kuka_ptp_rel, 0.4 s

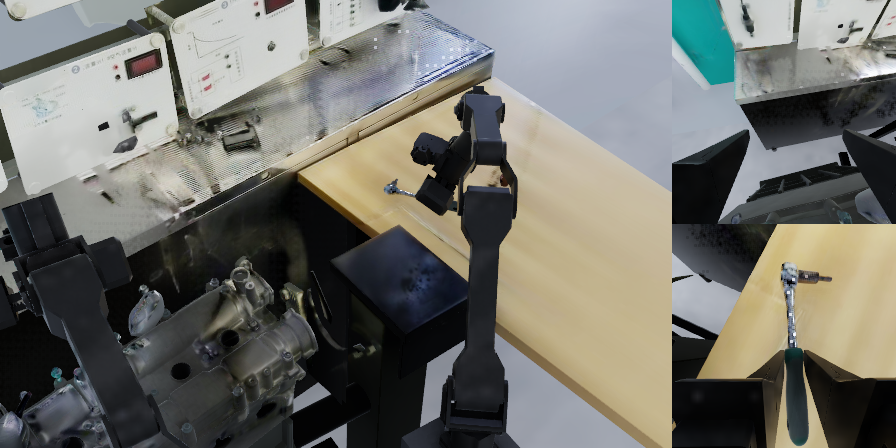R joints -37 140 125 -65 -24 -69, 450 -486 61, 37 23 -90, 55 -84 2, 14. L joints -1 69 74 -44 0 1, 352 227 288, 77 -1 -64, -2 -100 -1, 86. Camera -505 311 1068, 64 -39 -66, -52 -85 0

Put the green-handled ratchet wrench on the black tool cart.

R: PTP_REL {A1 0.34, A2 -2.95, A3 -0.76, A4 -2.10, A5 0.07, A6 0.37}
R: GRIP(0.0)
L: GRIP(86.0)
